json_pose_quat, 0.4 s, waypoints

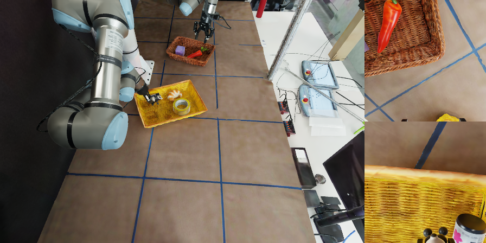R 178 -333 76, 28 15 -95, -48 88 0, 35. L 470 55 247, -21 -28 -94, 82 -57 -1, 66. Camera 425 -1136 1004, -4 57 -82, 100 6 -1
{"right": {"position": [0.178, -0.333, 0.076], "rotation": [0.155, -0.242, 0.957, 0.041], "gripper": 0.035}, "left": {"position": [0.470, 0.055, 0.247], "rotation": [0.079, 0.872, 0.455, -0.161], "gripper": 0.066}}

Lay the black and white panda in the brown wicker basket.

{"right": {"position": [0.221, -0.286, 0.151], "rotation": [0.152, -0.292, 0.943, 0.047], "gripper": 0.000}, "left": {"position": [0.450, -0.007, 0.277], "rotation": [0.084, 0.847, 0.507, -0.137]}}
